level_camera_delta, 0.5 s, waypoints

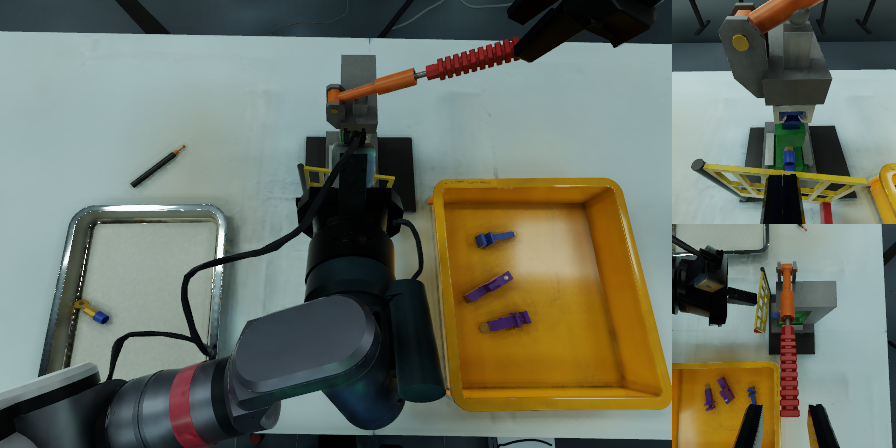R 170 256 258, -41 91 0, 1 0 100, 31. L 20 440 187, 2 50 87, 100 0 -2, 0. Camera 612, 1 96 29, 100 -1 0

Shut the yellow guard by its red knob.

R500500500500500500501 L502499509504499500500
